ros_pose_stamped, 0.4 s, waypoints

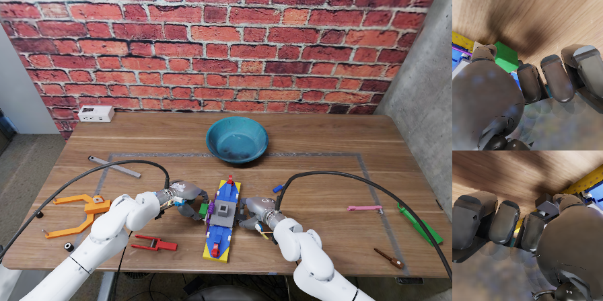R 490 -34 33, 9 47 -88, -99 16 -2, 19, tips -18 -142 245, -16 -170 246, -3 -137 150, 18 -140 143, 34 -151 127. L 511 104 41, -5 -27 -96, 99 -15 -2, 37, tips -47 143 238, -47 190 238, -19 146 142, 0 150 131, 19 159 122. Camera 41 8 890, 66 1 -75, 2 -100 0
right_pose: {position: {x: 0.4897, y: -0.0343, z: 0.0331}, orientation: {x: -0.630, y: 0.737, z: 0.152, w: 0.193}}
right_gripper: {position: 0.0189}
right_thumb: {thumb_x: -0.0175, thumb_y: -0.1418, thumb_z: 0.2450}
right_index: {index_x: -0.0158, index_y: -0.1699, index_z: 0.2461}
right_middle: {middle_x: -0.0033, middle_y: -0.1371, middle_z: 0.1501}
right_ring: {ring_x: 0.0182, ring_y: -0.1403, ring_z: 0.1428}
right_little: {little_x: 0.0343, little_y: -0.1514, little_z: 0.1266}
left_pose: {position: {x: 0.5113, y: 0.1044, z: 0.0406}, orientation: {x: 0.749, y: 0.648, z: -0.110, w: 0.085}}
left_gripper: {position: 0.0370}
left_thumb: {thumb_x: -0.0471, thumb_y: 0.1432, thumb_z: 0.2382}
left_index: {index_x: -0.0473, index_y: 0.1901, index_z: 0.2384}
left_middle: {middle_x: -0.0191, middle_y: 0.1458, middle_z: 0.1419}
left_ring: {ring_x: 0.0000, ring_y: 0.1501, ring_z: 0.1313}
left_little: {little_x: 0.0189, little_y: 0.1588, little_z: 0.1221}

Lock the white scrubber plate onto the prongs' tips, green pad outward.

right_pose: {position: {x: 0.4916, y: -0.0361, z: 0.0331}, orientation: {x: -0.629, y: 0.738, z: 0.150, w: 0.193}}
right_gripper: {position: 0.0000}
right_thumb: {thumb_x: -0.0175, thumb_y: -0.1415, thumb_z: 0.2452}
right_index: {index_x: -0.0156, index_y: -0.1693, index_z: 0.2458}
right_middle: {middle_x: -0.0034, middle_y: -0.1372, middle_z: 0.1500}
left_pose: {position: {x: 0.5129, y: 0.1014, z: 0.0415}, orientation: {x: 0.750, y: 0.647, z: -0.108, w: 0.090}}
left_gripper: {position: 0.0000}
left_thumb: {thumb_x: -0.0472, thumb_y: 0.1430, thumb_z: 0.2383}
left_index: {index_x: -0.0472, index_y: 0.1898, index_z: 0.2384}
